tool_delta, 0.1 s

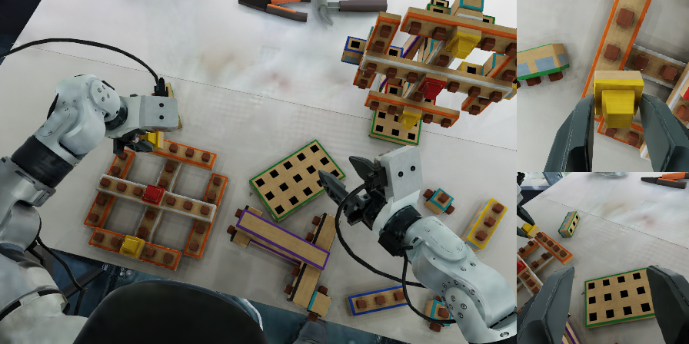R 116 495 209, -52 35 78, 85 25 46, 54. L -190 591 304, 23 97 13, 5 12 -99, 30. Camera 687, 0 92 38, 100 0 0

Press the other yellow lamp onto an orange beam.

R502515483494505496501 L501498503497492506470
